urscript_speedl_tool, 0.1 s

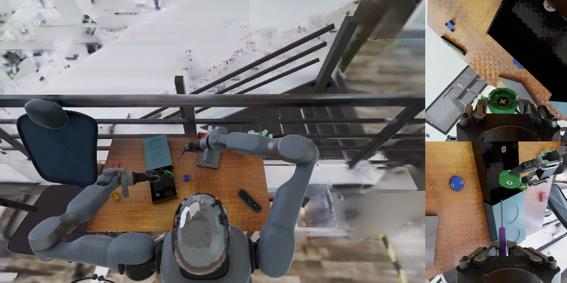R -160 1046 633, -62 73 28, -78 -63 -7, 13. L -260 1141 539, 87 38 31, -49 59 64, 52. Camera 1268, -1 84 55, 100 1 0

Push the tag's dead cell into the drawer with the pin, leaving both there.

speedl(in_tool([0.025, -0.019, 0.045, 0.04, 0.01, 0.13]), a=5) # right
rq_move(255) # right
speedl(in_tool([0.022, 0.031, -0.008, -0.04, 0.01, 0.10]), a=5) # left
rq_move(228) # left
